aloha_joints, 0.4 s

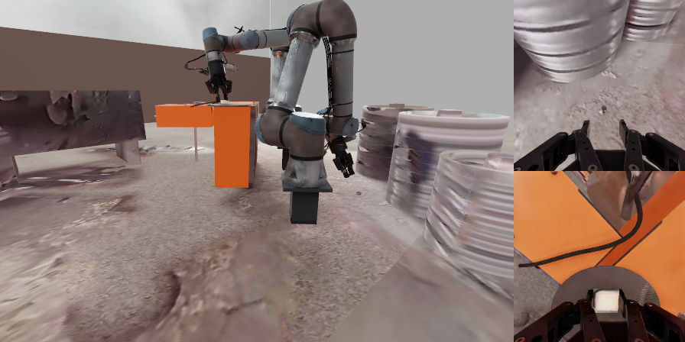R joints 314 -82 -107 -81 104 -91, 354 -74 414, -18 18 -97, -71 -71 0, 41. L joints -42 -66 143 -169 -119 -92, -241 50 86, -37 31 -88, 64 76 0, 50. Camera 128 1172 453, 5 -95 -30, -100 -5 0
[-0.740, -1.144, 2.504, -2.950, -2.085, -1.603, 0.58, 5.478, -1.432, -1.872, -1.416, 1.820, -1.585, 0.47]

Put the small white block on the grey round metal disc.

[-0.740, -1.144, 2.504, -2.950, -2.085, -1.603, 0.57, 5.476, -1.436, -1.872, -1.417, 1.824, -1.586, 0.73]
